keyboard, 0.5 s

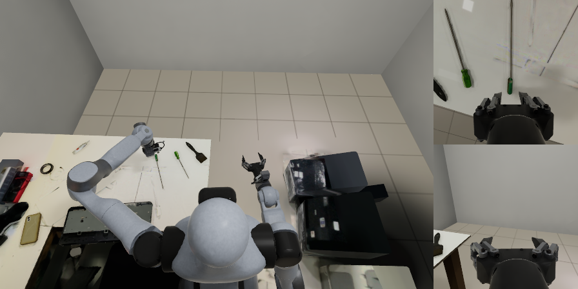R 182 1143 691, -17 23 96, 98 0 18, 90. L -383 1188 723, -7 97 23, -94 1 -35, 41. Camera 1266, -1 83 55, 100 1 0

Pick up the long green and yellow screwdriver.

L> d1 f2 w2 e1 x1
